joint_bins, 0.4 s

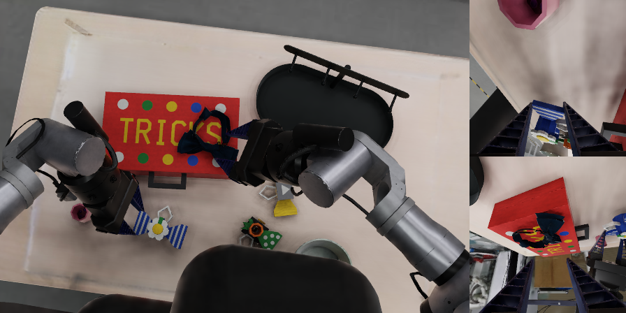R joints -36 -30 50 -91 -58 46 58, 350 56 142, 16 60 -78, -97 26 0, 51. L joints -21 46 -40 -81 74 75 -13, 196 218 47, -32 -28 -90, 94 -16 -29, 47. Camera 137 10 1222, 18 2 -98, 14 -99 0

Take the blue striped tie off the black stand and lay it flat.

128 129 129 131 128 126 127 124 128 127 127 130 128 127 129 5
